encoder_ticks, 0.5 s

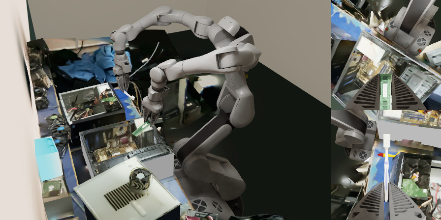R joints 31 -69 -110 -96 12 -13 77, 510 -326 235, -1 11 -99, 98 21 2, 11. L joints -57 46 136 -117 -17 2 -50, 480 96 272, 14 -21 -97, -56 79 -25, 29. Camera 880 1490 1343, -27 -78 -56, -94 33 0
2397,1263,801,953,2184,1902,2927,11,1399,2568,3592,716,1852,2068,1480,29

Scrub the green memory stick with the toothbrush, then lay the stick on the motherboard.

2356,1458,841,952,2261,1796,2859,0,1415,2582,3541,536,1938,2143,1571,18
